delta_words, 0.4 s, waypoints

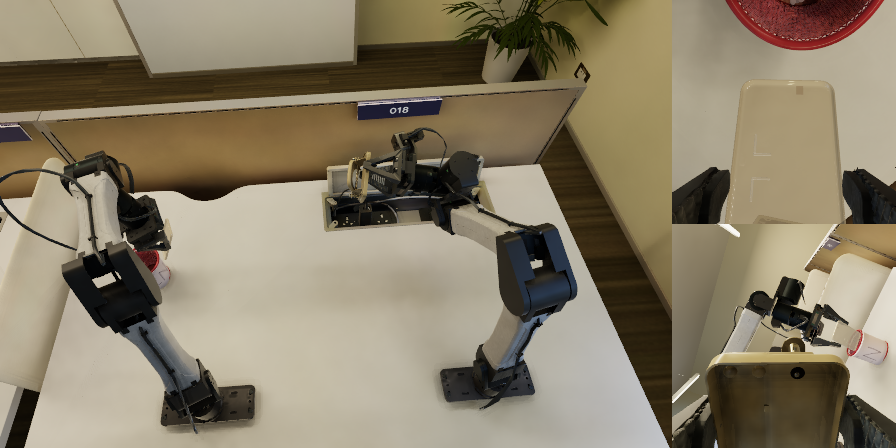R 60 648 543, -99 -13 7, -10 94 33, 52. L -417 800 477, 21 97 8, -42 2 91, 54. Camera 969, -1 84 53, 100 1 0

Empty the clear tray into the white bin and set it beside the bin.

R right 0 close 41 L right 30 down 13 away 4 tipnear 6 cw 9 tipleft 22 close 5
